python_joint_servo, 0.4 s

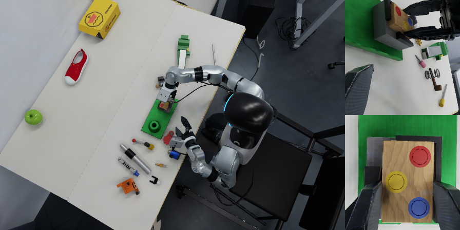R joints -78 -26 49 34 4 31 74, 345 -12 60, -4 49 -87, 100 6 -1, 40. L joints 11 14 12 -48 -100 51 34, 227 68 110, 77 -56 -31, -3 -51 86, 80. Camera 156 274 1159, 11 -21 -97, -88 -47 0
right.servo_j([-1.366, -0.449, 0.864, 0.596, 0.077, 0.533, 1.290])
right.gripper.move(0.040)
left.servo_j([0.186, 0.240, 0.208, -0.837, -1.740, 0.885, 0.596])
left.gripper.move(0.080)

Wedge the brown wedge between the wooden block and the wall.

right.servo_j([-1.376, -0.447, 0.866, 0.599, 0.078, 0.532, 1.286])
right.gripper.move(0.064)
